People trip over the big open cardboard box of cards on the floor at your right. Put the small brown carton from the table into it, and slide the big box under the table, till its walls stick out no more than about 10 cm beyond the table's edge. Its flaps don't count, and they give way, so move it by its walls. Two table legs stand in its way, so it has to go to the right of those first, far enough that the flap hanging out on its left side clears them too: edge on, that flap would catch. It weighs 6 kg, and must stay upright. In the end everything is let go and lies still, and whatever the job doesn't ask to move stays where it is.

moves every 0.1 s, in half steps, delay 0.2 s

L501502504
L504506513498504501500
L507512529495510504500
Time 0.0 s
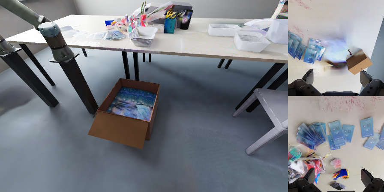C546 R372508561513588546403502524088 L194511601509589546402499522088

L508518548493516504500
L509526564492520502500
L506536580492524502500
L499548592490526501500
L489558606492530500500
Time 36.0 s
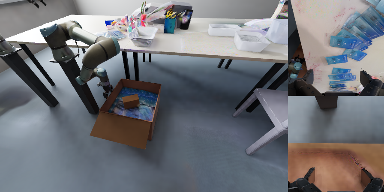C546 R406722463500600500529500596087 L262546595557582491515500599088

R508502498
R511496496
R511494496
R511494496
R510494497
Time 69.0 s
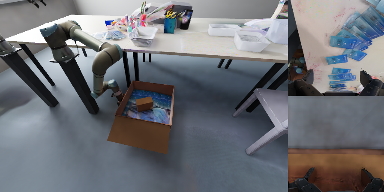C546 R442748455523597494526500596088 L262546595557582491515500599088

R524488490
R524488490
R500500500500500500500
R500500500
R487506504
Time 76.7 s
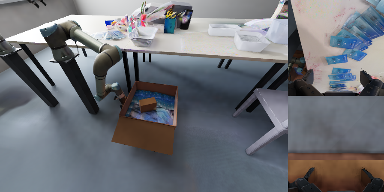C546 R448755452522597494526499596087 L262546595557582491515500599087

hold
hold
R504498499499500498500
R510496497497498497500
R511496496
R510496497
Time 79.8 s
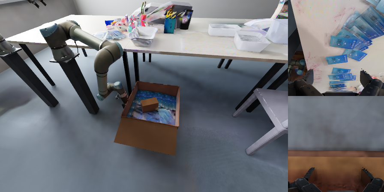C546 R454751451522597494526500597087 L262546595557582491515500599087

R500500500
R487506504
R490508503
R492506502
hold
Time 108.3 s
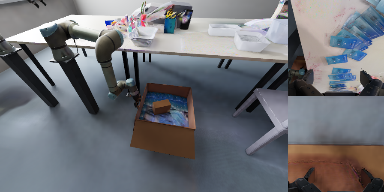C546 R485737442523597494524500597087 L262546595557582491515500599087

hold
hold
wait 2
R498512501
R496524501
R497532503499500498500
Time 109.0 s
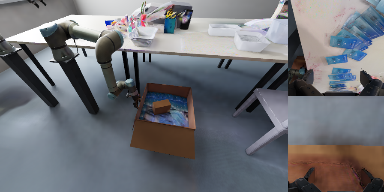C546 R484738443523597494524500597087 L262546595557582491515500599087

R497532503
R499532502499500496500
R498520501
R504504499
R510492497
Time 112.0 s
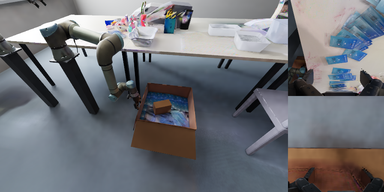C546 R486743443523597495524500597087 L262546595557582491515500599087

R510490497
R512488498
R510488499
R512488498
R514486498
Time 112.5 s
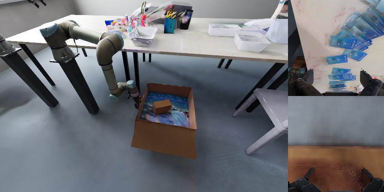C546 R487741442524597494524500597087 L262546595557582491515500599087

R516486497
R520484496
R521482494
R523480493
R525478492
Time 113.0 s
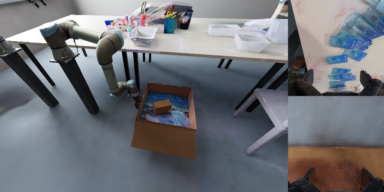C546 R488741443522597495524500597087 L262546595557582491515500599087

R525478492
R525480492
R500500500500500500500
R500500500
R485512505
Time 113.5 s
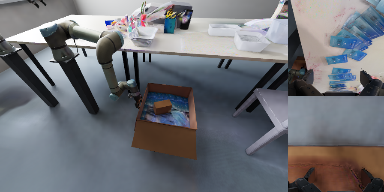C546 R489739442522597495524500597087 L262546595557582491515500599087

R489508504
R494506502
hold
hold
hold
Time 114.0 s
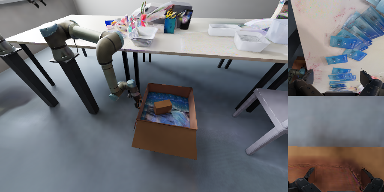C546 R487740443522597495524500597087 L262546595557582491515500599087

R500512500499500498500
R498524501499498496500
R498524501
R501510498
R510496497
R510492497
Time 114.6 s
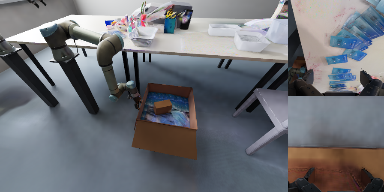C546 R487743443524597495523500597087 L262546595557582491515500599087

R511490496
R511488496
R512490498
R512488498
R514488498
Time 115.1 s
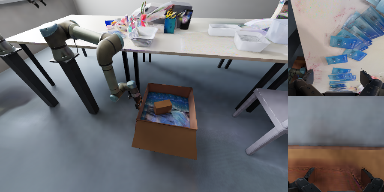C546 R489742442523597495523500597087 L262546595557582491515500599087

R516484497
R520484496
R522482495
R524480495
R525478494
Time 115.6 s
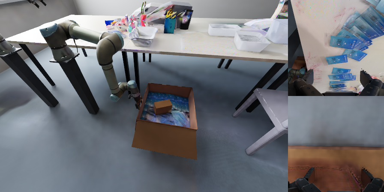C546 R489742442522597495524499597088 L262546595557582491515500599087

R525478492
R525480492
R525478492
R525478492
R525478492
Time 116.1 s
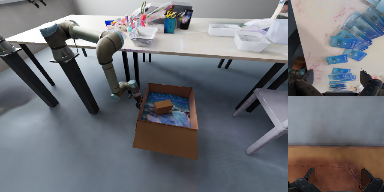C546 R490740442522597495524499597087 L262546595557582491515500599087

R525480492
R525480492
R527478492
R527478492
R500500500500500500500
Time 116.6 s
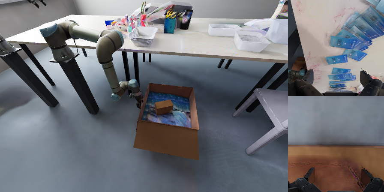C546 R492738442522597495524499597087 L262546595557582491515500599087

R500500500
R489512504
R494506500
R496504499
hold
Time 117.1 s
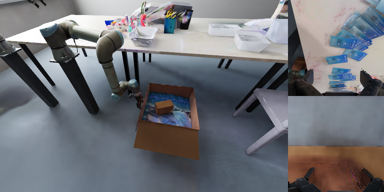C546 R491739442522597495524499597087 L262546595557582491515500599087

hold
hold
R498488501
R498476501
R500466500
R502464499
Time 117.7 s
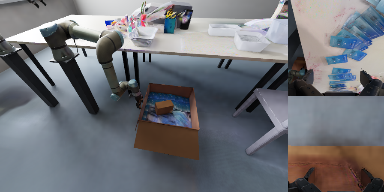C546 R491738442522597495524499597087 L262546595557582491515500599087

R502464499
R502464499499500498500
R502474499
R502474499
R501472498
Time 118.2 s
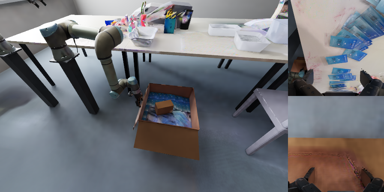C546 R490731442522597495524499597087 L262546595557582491515500599087

R501464498
R499464498499500498500
R500464500
R500464500
R502476499
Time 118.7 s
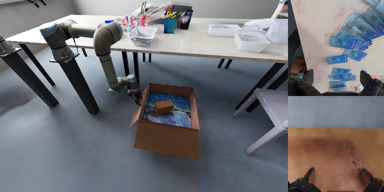C546 R489725442523597495524499597087 L262546595557582491515500599087

R502476499
R502472499498500499500
R501464498
R501464498
R500464500
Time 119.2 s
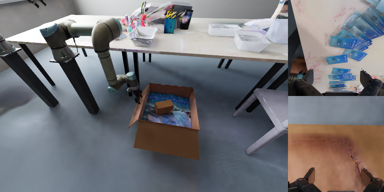C546 R489719442523597495524500597087 L262546595557582491515500599087

R501464502
R500476500
R500476500
R500472500
R500464500499498498500
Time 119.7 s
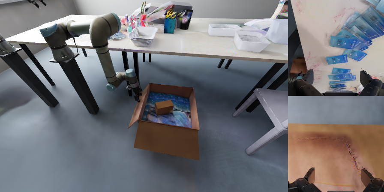C546 R489712442523597494524500597087 L262546595557582491515500599087

R500464500
R500464500
R502464499
R500476500
R502488499
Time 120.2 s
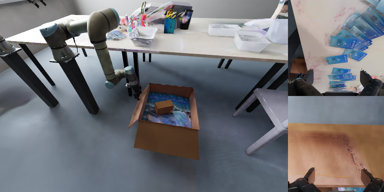C546 R488705442524597494523500597087 L262546595557582491515500599087

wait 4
R503498497
R506500494499496498500
R513502488499492498500
R521506481499486498500
R526512477500480500500
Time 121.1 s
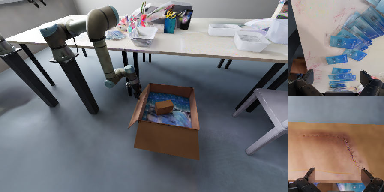C546 R490702441525597494520500598087 L262546595557582491515500599087

R531514472498476499500
R535514464498472499500
R540514459498468499500
R545512450497464497500
R549512447496462495500
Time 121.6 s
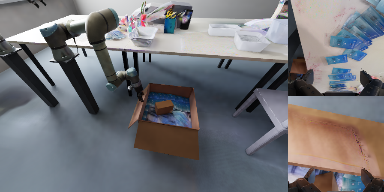C546 R498704434527596498501502600087 L262546595557582491515500599087

R549510441496460495500
R550508437496458495500
R550506432494456494500
R551504428493454490500
R550502426491454490500
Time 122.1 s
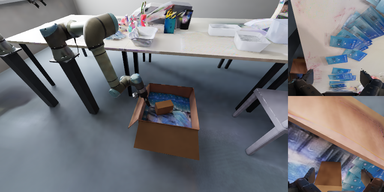C546 R509705421531595504472505596087 L262546595557582491515500599087

R547498421490454488500
R544496419490452488500
R541494416490452486500
R539490417490454486500
R535488418488456487500
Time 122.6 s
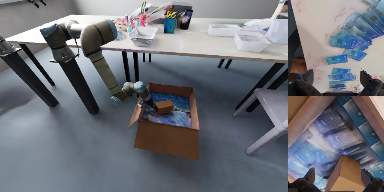C546 R521704403537592509440516578087 L262546595557582491515500599087

R531486417487456485500
R527484418485456486500
R521482420485458484500
R519482425485462486500
R516482430487464485500
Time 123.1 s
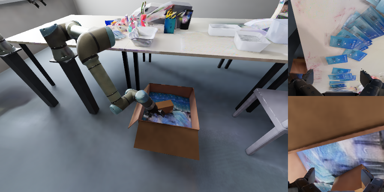C546 R529699384544589514420532550087 L262546595557582491515500599087

R514482435488468487500
R510482438488470487500
R506484446488474487500
R504486453488476489500
R503488461491480490500
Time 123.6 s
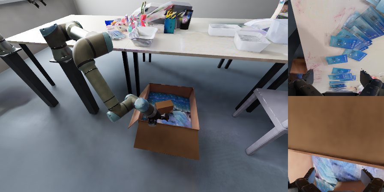C546 R533694368550585517414546523087 L262546595557582491515500599087

R501492468492484494500
R499496477494490495500
R498500488497494497500
R499504496
R498506501
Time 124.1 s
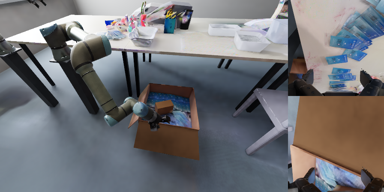C546 R534690360553583518415552508087 L262546595557582491515500599087

R496506501
R496506501
R497506503
hold
hold
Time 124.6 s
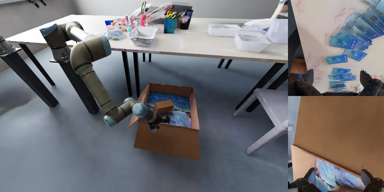C546 R534691359553583518415553508087 L262546595557582491515500599087

hold
R501514502
R501524504
R501532504
R499532504
R501532504
R502532506
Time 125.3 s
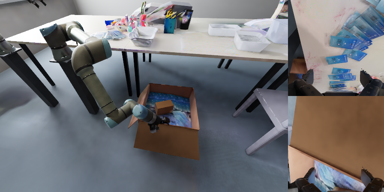C546 R533695360553583518415553508087 L262546595557582491515500599087

R502524506
R502524506
R501526504
R501532504
R500534506
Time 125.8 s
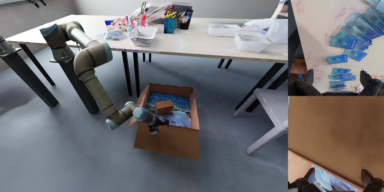C546 R533702360553583518415553508087 L262546595557582491515500599087

R502532506
R502532506
R501524504
R499526504
R501528504
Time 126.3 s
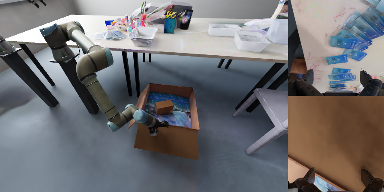C546 R533709361553583518415553508087 L262546595557582491515500599087

R502534506501498502500
R502534506
R500532506
R500532506
R500526506
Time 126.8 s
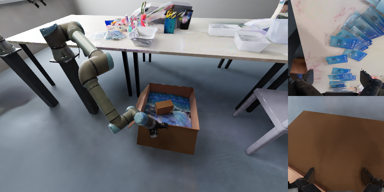C546 R533716362553583519415552507087 L262546595557582491515500599087

R501526510
R502526514
R503530518
R503530518
R502520512
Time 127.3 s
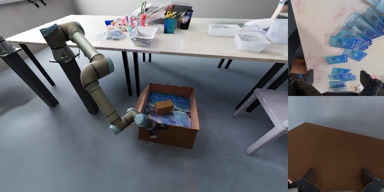C546 R533722363553583519415552507087 L262546595557582491515500599087

R503508510
R503500510
R503498510
R505494509
R505494511
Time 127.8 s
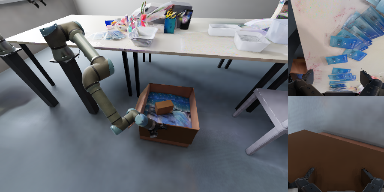C546 R533725366552583519415552508087 L262546595557582491515500599087

R509492514
R509492516
R510492518
R510492520
R509492522
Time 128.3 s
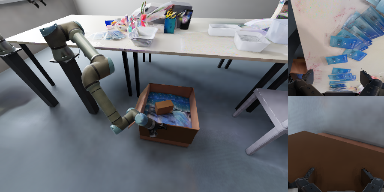C546 R533725366552583518415552508087 L262546595557582491515500599087

R509494522
R510494524
R511494524
R511494524
R511494524
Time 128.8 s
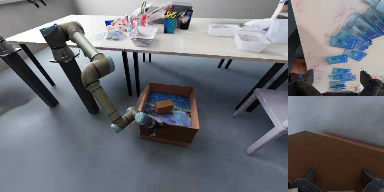C546 R533724368552583518415552508087 L262546595557582491515500599087

R510494524
R510494524
R509494522
R500500500500500500500
R500500500
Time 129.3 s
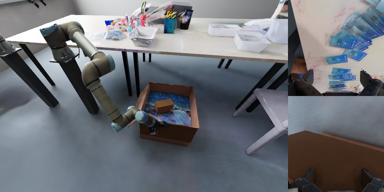C546 R534723370552583518415552508087 L262546595557582491515500599087

R498506488
R497506490
R498504492
hold
hold
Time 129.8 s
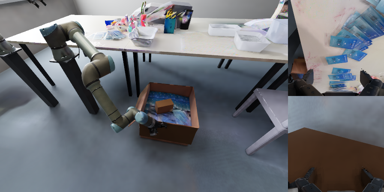C546 R534724369552583518415552508087 L262546595557582491515500599087

R502498506
R501496510501498498500
R504494511
R507490508
R506490506
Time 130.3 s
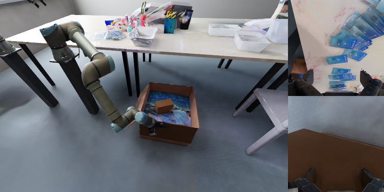C546 R533725370553583519415552508087 L262546595557582491515500599087

R505490509
R507492510
R508492512
R509494516
R508494519
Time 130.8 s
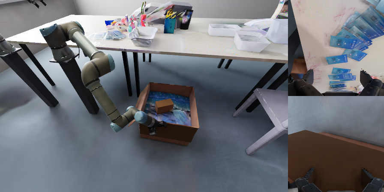C546 R533723370553583518415553508087 L262546595557582491515500599087

R508494520
R509494522
R511494522
R511494522
R511494522
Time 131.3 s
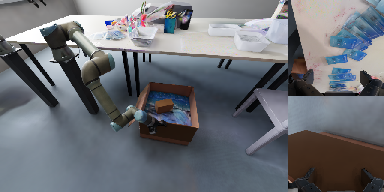C546 R533723371553583518415553508087 L262546595557582491515500599087

R509494522
R509494522
R509494522
R510494520
R510494520
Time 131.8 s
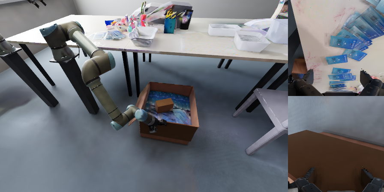C546 R534722373553583518415553508087 L262546595557582491515500599087

R510496518
R510494520
R508496520
R508494520
R508496520
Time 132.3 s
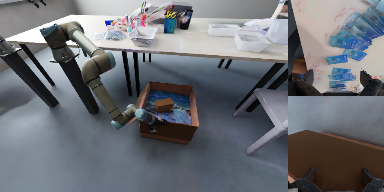C546 R534721374553583518415553508087 L262546595557582491515500599087

R509494514
R509490508
R506492506
R507492508
R507494508
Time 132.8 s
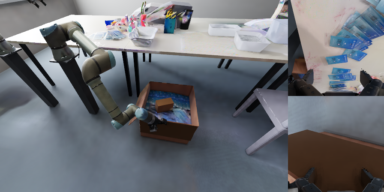C546 R534721374553583518415552508087 L262546595557582491515500599087

R507496508
R506496506
R506496506
R504498507
R504498507
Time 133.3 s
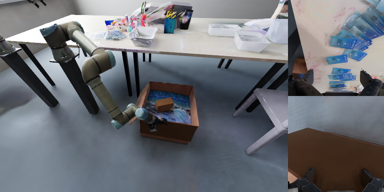C546 R534720374553583518415553508087 L262546595557582491515500599087

R504498507
R504498507
R504498507
R504498507
R504498507
R511508503
R516516497
R519526494499498502500
R516526491
R513518494
R506508505
